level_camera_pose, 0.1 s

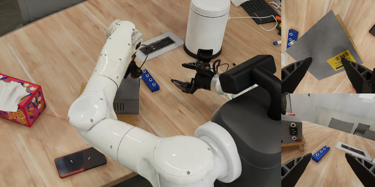R 160 956 1037, -77 26 58, 54 -22 81, 81. L -77 898 930, -13 97 20, -60 8 -79, 71. Camera 1072, 0 72 70, 100 -1 0
R540739509423526558554478581081 L481725482487597520440508421071

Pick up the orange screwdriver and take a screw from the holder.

L486724481486598516429501429074
